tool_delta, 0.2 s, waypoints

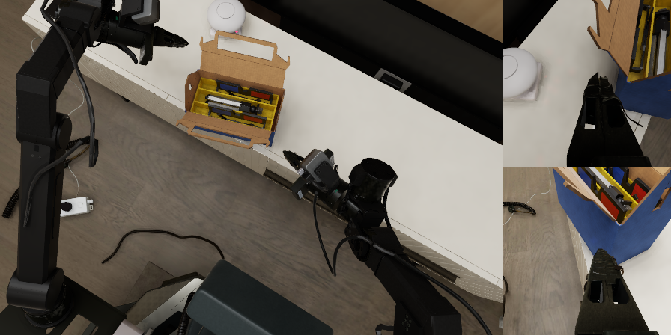R 71 727 159, -68 33 66, 70 -1 72, 0. L -141 696 384, 88 47 0, -1 3 -100, 0. Camera 869, 0 98 18, 100 0 0

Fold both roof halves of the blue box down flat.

R500500500 L495497508499500499501
